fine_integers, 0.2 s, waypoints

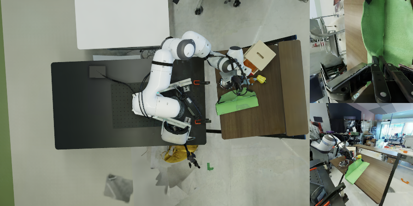R 560 75 73, 22 -81 -55, -10 54 -84, 9. Camera -6 54 1994, 0 -2 -100, 100 1 0
55999,7464,7289,-2987,26227,-14138,869

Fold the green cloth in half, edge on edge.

56287,7014,7166,-2690,25949,-14965,0
